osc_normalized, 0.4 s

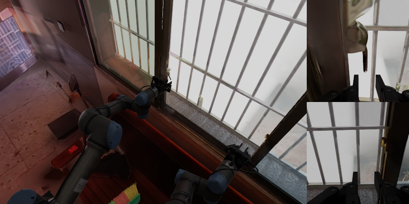R 889 -233 407, 97 0 -26, 0 -100 0, 27. L 1029 390 363, 96 9 -26, 9 -100 0, 27. Camera 207 -236 1359, 47 44 -76, 69 -73 0

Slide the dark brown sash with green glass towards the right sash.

[0.000, 0.000, 0.000, 0.000, 0.000, 0.000, 0.39, 0.057, -0.030, 0.118, 0.000, 0.000, 0.000, 0.40]
